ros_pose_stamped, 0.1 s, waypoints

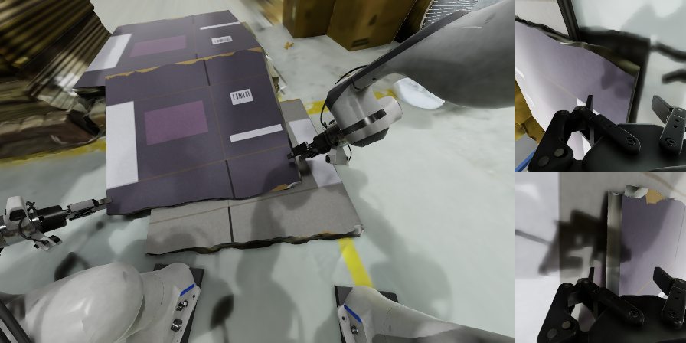R 500 -87 83, -4 69 -73, -39 66 64, 88. L 245 645 68, 63 -44 -64, -11 77 -63, 87. Camera 125 10 605, 49 9 -86, 10 -99 -5
right_pose: {position: {x: 0.4995, y: -0.0873, z: 0.0829}, orientation: {x: -0.193, y: 0.909, z: 0.366, w: 0.053}}
right_gripper: {position: 0.0876}
left_pose: {position: {x: 0.2450, y: 0.6451, z: 0.0681}, orientation: {x: -0.162, y: 0.891, z: -0.301, w: 0.298}}
left_gripper: {position: 0.0872}

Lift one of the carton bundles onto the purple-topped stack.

right_pose: {position: {x: 0.5034, y: -0.0872, z: 0.0830}, orientation: {x: -0.193, y: 0.908, z: 0.367, w: 0.059}}
left_pose: {position: {x: 0.2473, y: 0.6458, z: 0.0700}, orientation: {x: -0.158, y: 0.889, z: -0.302, w: 0.304}}
